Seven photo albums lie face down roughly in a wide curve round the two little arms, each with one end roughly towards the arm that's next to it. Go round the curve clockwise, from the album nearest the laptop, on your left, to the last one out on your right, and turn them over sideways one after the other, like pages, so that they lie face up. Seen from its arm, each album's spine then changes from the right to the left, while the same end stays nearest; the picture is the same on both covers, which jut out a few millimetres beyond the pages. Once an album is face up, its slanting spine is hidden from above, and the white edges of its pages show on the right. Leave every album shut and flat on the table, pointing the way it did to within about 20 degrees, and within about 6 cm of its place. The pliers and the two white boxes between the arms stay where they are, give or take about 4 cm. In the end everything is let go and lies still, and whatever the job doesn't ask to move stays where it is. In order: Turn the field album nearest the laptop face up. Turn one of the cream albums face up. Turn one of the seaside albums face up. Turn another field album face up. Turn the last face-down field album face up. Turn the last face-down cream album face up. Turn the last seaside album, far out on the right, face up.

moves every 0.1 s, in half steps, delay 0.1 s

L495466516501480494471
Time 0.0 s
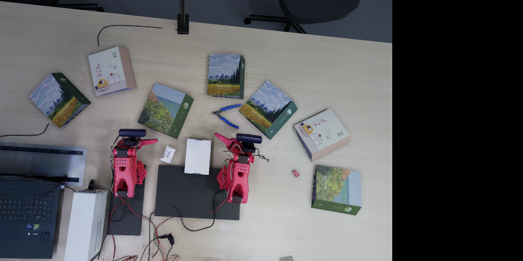C580 R549729282508588547587517454115 L451731282498592540401502489116

L493430533503462486471
L479436556530440481460
L467466563550428478477
L433492558546412476477
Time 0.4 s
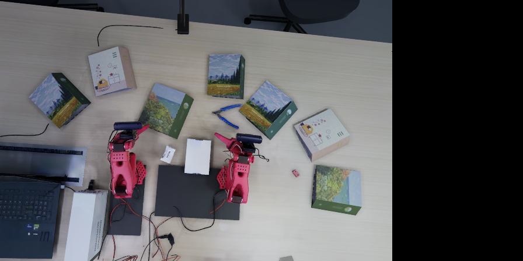C580 R549729282508588547587517454115 L449722290494588548410516459077

L405506556540402474487
L383514538538398475484
L372512523542400476490
L363514500546402480483
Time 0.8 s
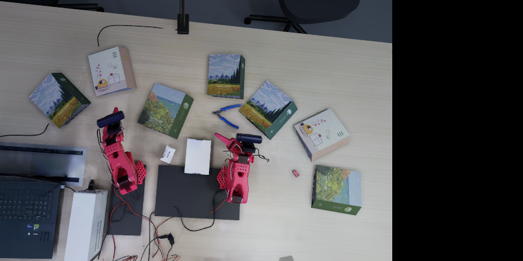C580 R549729282508588547587517454115 L428723300467573560463548421054

L358508488551404486487
L359506468553410491481
L361506452552416497488
L374510439552422499484
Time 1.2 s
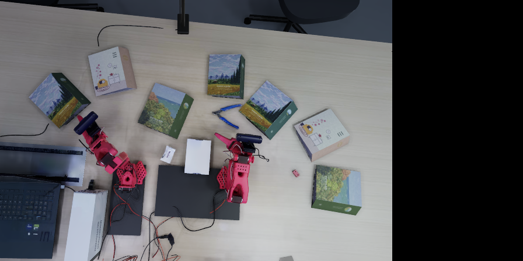C580 R549729282508588547587517454115 L399726296435559549522576438033

L384510432554428503490
L428512462547454504493
L465510493537476505500
L489514513526492502500
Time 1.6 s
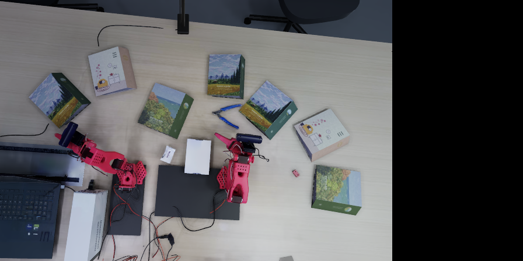C580 R549729282508588547587517454115 L380730285417545533541589481021

L498512522520500502500
L500506518512502503500
L501498512506502503500
L499494506
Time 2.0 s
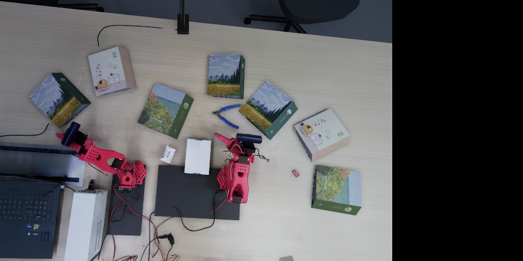C580 R549729282508588547587517454115 L379732287416542535542590492020

L501494508
L501494506
L501494506
L501496506
L500498504
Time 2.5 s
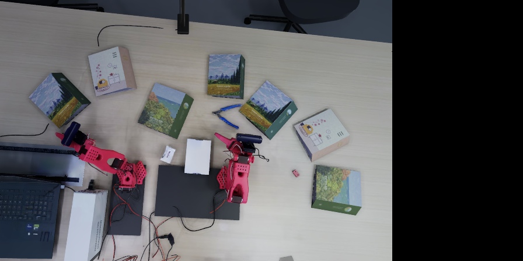C580 R549729282508588547587517454115 L379732287416541536541591493020

hold
hold
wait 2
L497506512500504500500
L494512525498508500500
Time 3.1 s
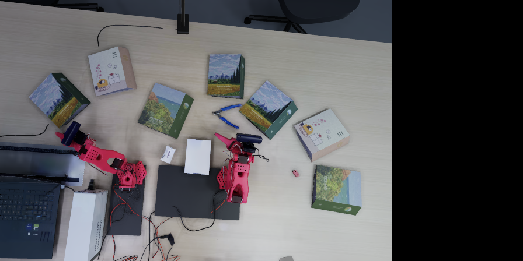C580 R549729282508588547587517454115 L379732288416540537541591493020

L490512527498508500500
L484506525
L487504517498504498500
L493500511
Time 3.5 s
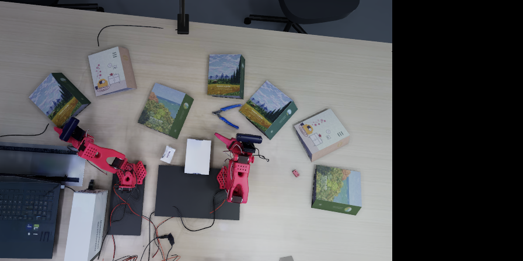C580 R549729282508588547587517454115 L376732293417538541539592493020

L497484506497504506500
L498466504495506514500
L500458504496506518500
L500450504496506522500
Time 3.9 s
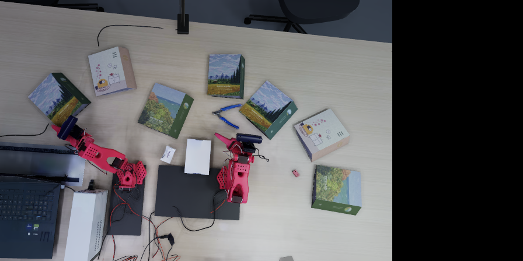C580 R549729282508588547587517454115 L375729294416536542535593490020

L505462506495506516500
L505476508497504510500
L503502506504502502500
L498518500512496497500
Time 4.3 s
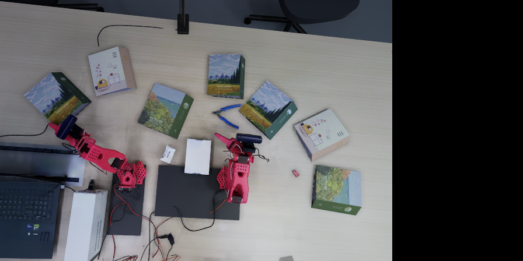C580 R549729282508588547587517454115 L376724295415529543527596488020

L509516511510502497500
L522508522502510498500
L531506531498514498500
L535510533498516498500
